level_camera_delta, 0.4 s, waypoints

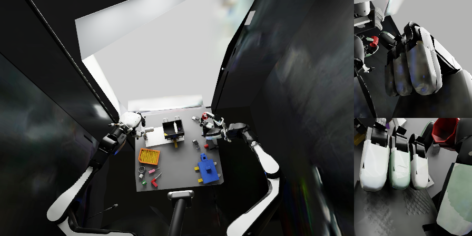R 138 1069 516, -15 35 93, 72 -61 34, 29, tips 47 95 69, 52 43 77, 23 78 2, 36 76 -13, 48 75 -28. L -195 992 410, 75 66 1, 9 -11 99, 22, tips 30 -100 64, 34 -56 69, 9 -85 -1, 27 -83 -16, 40 -82 -29. Camera 1189, -2 90 43, 100 2 0

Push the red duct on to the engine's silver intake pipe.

R495486497521484484471t500500500 L496498500501499500506t500501500i500499500
